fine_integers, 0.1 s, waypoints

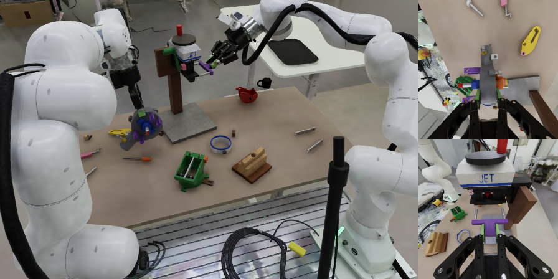R 627 -75 281, -20 84 -51, 97 23 0, 28. L 515 219 190, -23 -15 -96, 97 -4 -23, 41. Camera -397 231 834, 72 -21 -66, -28 -96 0
62650,-7529,28052,-13675,-17330,-7855,2781,51475,21897,19046,-21830,-21425,4202,4118

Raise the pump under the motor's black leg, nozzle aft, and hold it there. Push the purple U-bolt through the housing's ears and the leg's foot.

62634,-7520,28052,-13653,-17338,-7829,119,53101,20685,18733,-18042,-23519,6095,129
